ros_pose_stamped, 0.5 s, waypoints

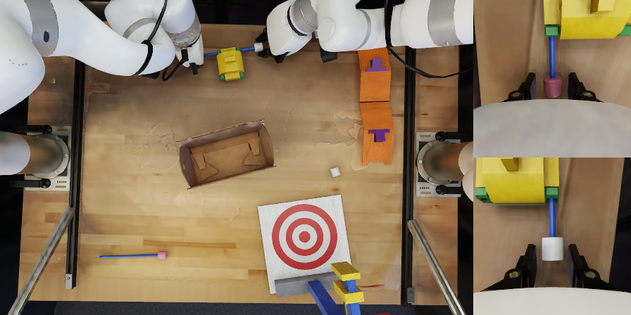R 306 -48 30, -7 47 -88, 99 15 1, 33. L 277 132 32, 0 -5 -100, -99 -15 1, 40. Camera -20 20 860, 3 0 -100, 2 -100 0
right_pose: {position: {x: 0.3060, y: -0.0484, z: 0.0297}, orientation: {x: -0.630, y: -0.738, z: -0.161, w: 0.182}}
right_gripper: {position: 0.0333}
left_pose: {position: {x: 0.2769, y: 0.1324, z: 0.0322}, orientation: {x: 0.760, y: -0.650, z: 0.016, w: 0.017}}
left_gripper: {position: 0.0402}

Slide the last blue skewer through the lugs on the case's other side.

right_pose: {position: {x: 0.3027, y: -0.0424, z: 0.0605}, orientation: {x: -0.632, y: -0.738, z: -0.158, w: 0.177}}
right_gripper: {position: 0.0340}
left_pose: {position: {x: 0.2680, y: 0.1355, z: 0.0803}, orientation: {x: 0.741, y: -0.671, z: 0.014, w: 0.016}}
left_gripper: {position: 0.0414}
